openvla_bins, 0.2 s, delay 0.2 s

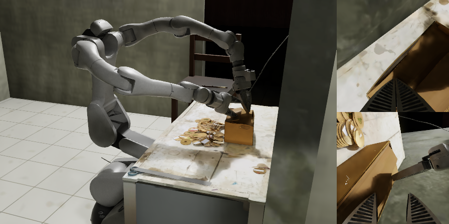R 351 -19 1907, 68 20 71, 32 -95 -5, 59. L 424 -11 2007, 20 98 2, -85 18 -49, 0. Camera 796, 0 -94 -34

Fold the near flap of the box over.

128 131 129 128 128 128 128 128 128 128 128 128 128 0
